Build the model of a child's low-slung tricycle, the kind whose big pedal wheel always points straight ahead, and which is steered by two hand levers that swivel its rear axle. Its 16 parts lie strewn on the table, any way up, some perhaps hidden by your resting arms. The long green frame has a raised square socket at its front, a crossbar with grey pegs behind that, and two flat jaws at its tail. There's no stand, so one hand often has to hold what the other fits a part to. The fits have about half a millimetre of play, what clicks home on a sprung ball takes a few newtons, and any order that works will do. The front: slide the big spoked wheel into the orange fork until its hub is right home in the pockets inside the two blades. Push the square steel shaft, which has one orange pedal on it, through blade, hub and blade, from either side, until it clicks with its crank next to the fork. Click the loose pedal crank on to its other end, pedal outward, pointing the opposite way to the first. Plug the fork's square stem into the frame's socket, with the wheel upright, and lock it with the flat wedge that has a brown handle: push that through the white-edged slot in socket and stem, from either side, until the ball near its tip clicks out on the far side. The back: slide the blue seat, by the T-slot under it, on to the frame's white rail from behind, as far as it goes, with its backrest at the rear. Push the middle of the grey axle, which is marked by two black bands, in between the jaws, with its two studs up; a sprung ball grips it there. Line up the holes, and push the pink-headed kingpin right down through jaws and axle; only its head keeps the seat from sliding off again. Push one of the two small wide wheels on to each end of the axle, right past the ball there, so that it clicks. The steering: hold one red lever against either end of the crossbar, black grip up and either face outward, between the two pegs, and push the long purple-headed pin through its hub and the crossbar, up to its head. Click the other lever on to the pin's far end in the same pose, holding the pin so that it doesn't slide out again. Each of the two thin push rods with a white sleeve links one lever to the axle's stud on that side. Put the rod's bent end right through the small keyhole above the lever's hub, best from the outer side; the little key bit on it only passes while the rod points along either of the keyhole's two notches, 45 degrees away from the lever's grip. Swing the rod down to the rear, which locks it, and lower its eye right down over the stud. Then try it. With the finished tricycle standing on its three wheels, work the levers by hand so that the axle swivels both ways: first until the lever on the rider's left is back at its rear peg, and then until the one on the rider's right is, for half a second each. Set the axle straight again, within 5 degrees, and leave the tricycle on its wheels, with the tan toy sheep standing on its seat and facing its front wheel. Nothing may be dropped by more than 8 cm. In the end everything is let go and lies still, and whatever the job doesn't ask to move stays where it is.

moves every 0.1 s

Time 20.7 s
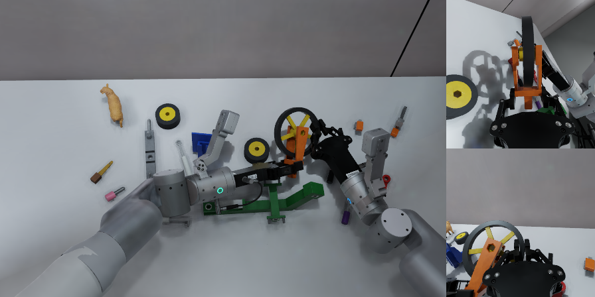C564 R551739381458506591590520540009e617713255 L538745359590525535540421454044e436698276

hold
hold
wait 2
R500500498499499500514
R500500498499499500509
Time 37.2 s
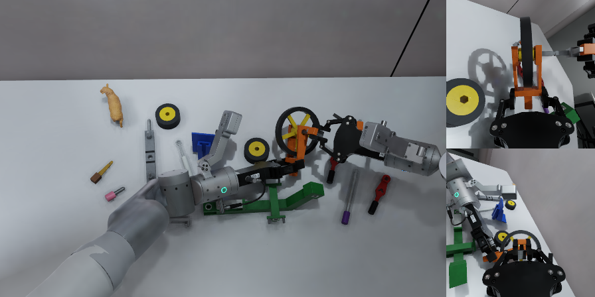C564 R546725368413527541528458587013e626692266 L539749362589525537541422453044e440699277

R494510507
R494511507
R494512507
R495512507 L503497498
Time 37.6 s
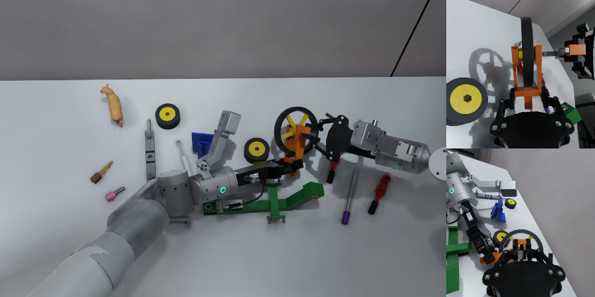C564 R543729371413527541527458587013e622694269 L539749362589525538542422453044e440699277

R496510506 L502498499
R497507505 L502499500
R498506504
R497506504
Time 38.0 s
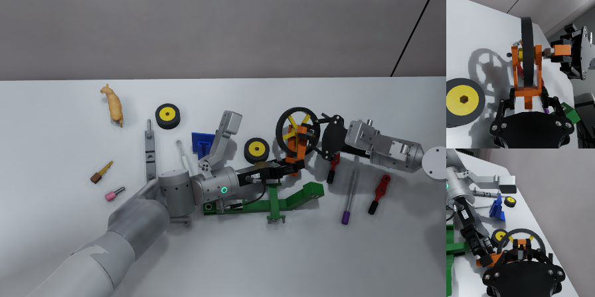C564 R542732373413527541528458587013e620695271 L539749362589525537541422453044e440699277

R497504503
R498503502
R498503502
R499503502
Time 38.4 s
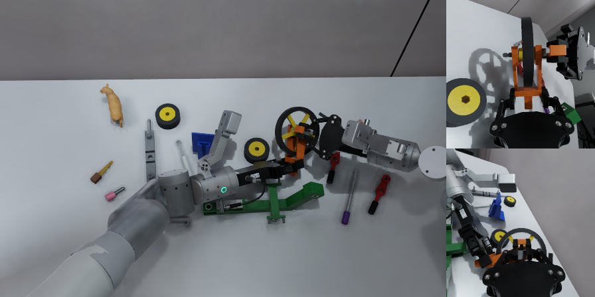C564 R541733374413527541528458587013e618695272 L539749362589525537542422453044e440699277

hold
R501500500 L501499499
R501499499
R501499499
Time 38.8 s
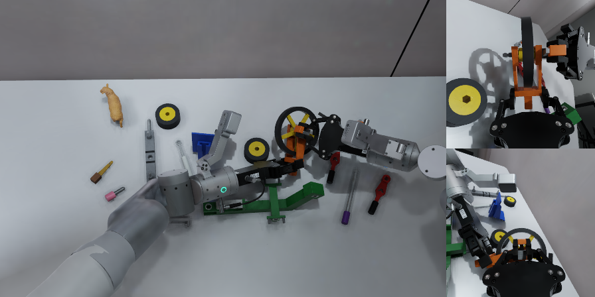C564 R541733374413527541527458587013e618695272 L539749362589525537542422453044e440699277

R501499499
hold
hold
R502499499500500500514
R502499499500500500509
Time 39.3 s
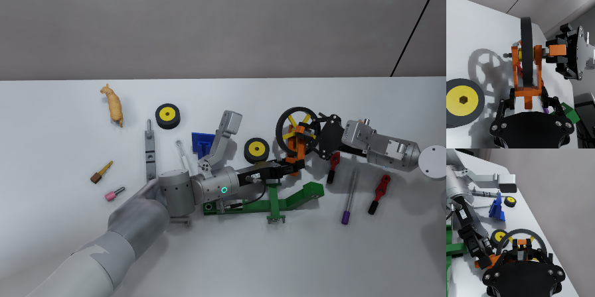C564 R541732373413527541527458587018e618695272 L540748362590525537541422453044e440699277

R506498498500500500506
R511498497 L495503503
R520496493 L496502503
R525494489 L497502502
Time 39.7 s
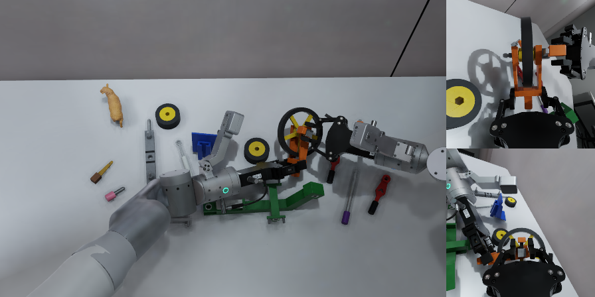C564 R545730371413527540527458587022e622694269 L540749362590525537541422453044e441699277

R527496492498504500507 L497501502
R522499495497507500507 L498501501
R517504499494512500500
R514507503492515501500
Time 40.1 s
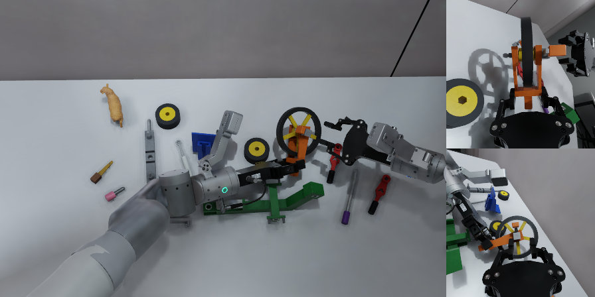C564 R553730371419529550539464585028e629693263 L540749362590525537541422453044e440699277

R511509503491516501500
R511509503491517501500
R511508503491516501500
R511508503491516500500
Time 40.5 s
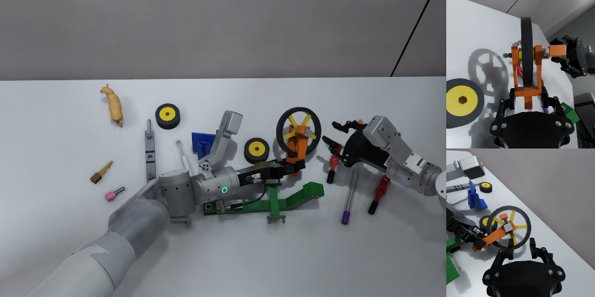C564 R557734373433536565560475576028e632693258 L540749362589525537541422453044e440699277

R512507504492517500500
R511507503492517501500
R512509503491516501500
R512508504491516501500
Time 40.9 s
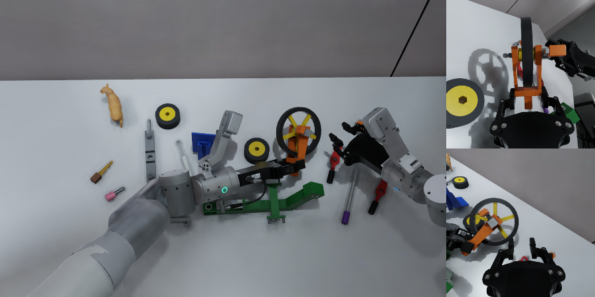C564 R563737375451545575578485561028e633695256 L540749362589525537541422453044e440699277

R510507505492517501500e493512499
R505507504492516501500e489515501
R505508503491516502500
R507507505491516502500
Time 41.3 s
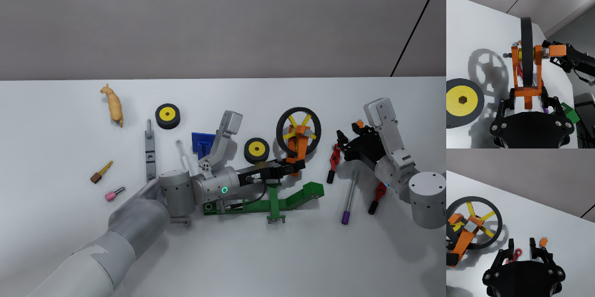C564 R567741377470554578591492540028e629700257 L540749362589525537541422453044e440699277

R507507505492516502500
R508507505492517501500
R509509504491517501500
R508508505491516502500
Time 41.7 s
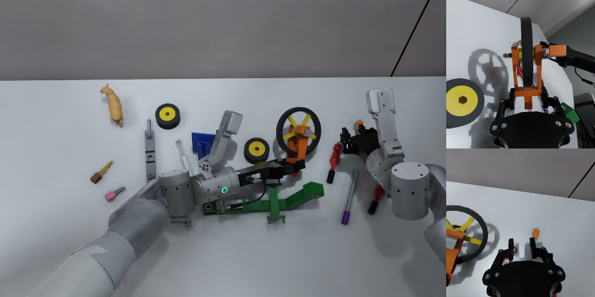C564 R571744379489564576598497517028e621705261 L540749362589525537541422453044e440699277

R509509505491516502500
R508508505492515501500
R504504504495510501500
R503503504496508501500
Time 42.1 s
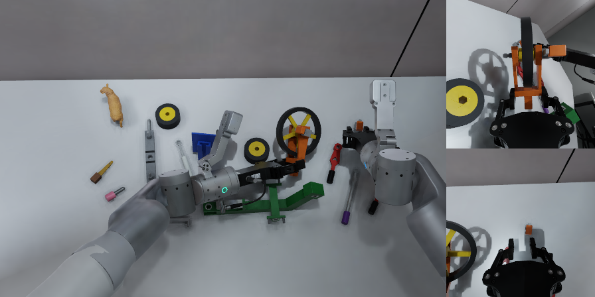C564 R575746380502571571600498499028e612708265 L540749362589525537541422453044e440699277

R506505503496509501500
R504505503495509501500
R504504502496508501500
R502502503497507501500
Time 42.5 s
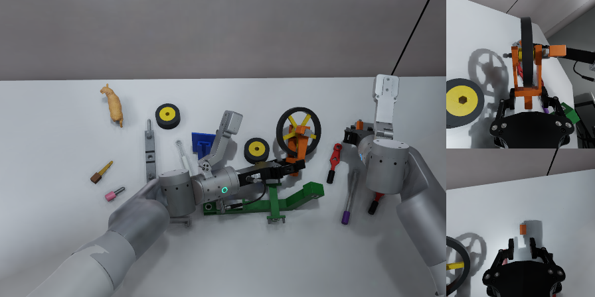C564 R577748381510575566599498487028e607709268 L540749362589525537541422453044e440699277

R504504503496507501500
R501502502497504501500
hold
hold
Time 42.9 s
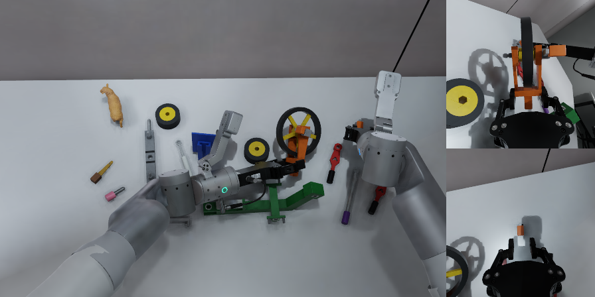C564 R578748382513577563598499482028e604709270 L540749362589525537541422453044e440699277

hold
hold
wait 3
R501507505
R502514510
